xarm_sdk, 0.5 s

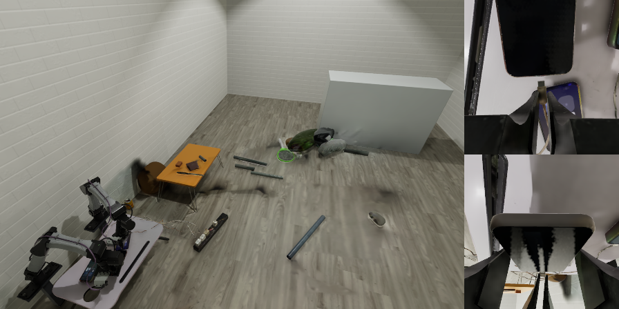R 376 -52 324, -7 17 -98, -95 -30 2, 76. L 341 57 337, 4 -51 -86, -96 -27 12, 10. Camera 1237 -589 1611, -23 79 -56, 96 28 0
right.set_servo_cartesian([375.9, -51.5, 324.2, 179.1, 10.4, -72.6])
right.set_gripper_position(745)
left.set_servo_cartesian([341.4, 57.4, 336.9, 172.0, -29.8, -70.2])
left.set_gripper_position(94)

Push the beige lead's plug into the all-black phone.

right.set_servo_cartesian([374.8, -45.8, 326.0, 179.3, 11.3, -72.0])
right.set_gripper_position(584)
left.set_servo_cartesian([343.9, 48.7, 338.9, 173.0, -30.6, -70.8])
left.set_gripper_position(0)
